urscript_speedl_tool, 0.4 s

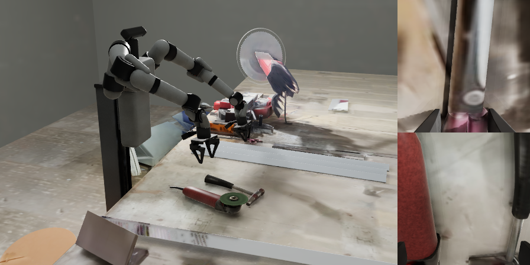R 31 668 1526, 10 99 -9, 63 0 78, 72. L 268 810 2120, 26 96 -4, 51 -10 85, 29. Camera 824, 0 34 94, 100 0 0

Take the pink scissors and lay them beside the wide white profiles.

speedl(in_tool([0.006, 0.005, -0.001, -0.06, 0.04, 0.01]), a=5) # right
rq_move(52) # right
speedl(in_tool([-0.003, 0.001, -0.023, -0.01, 0.00, -0.01]), a=5) # left
rq_move(255) # left
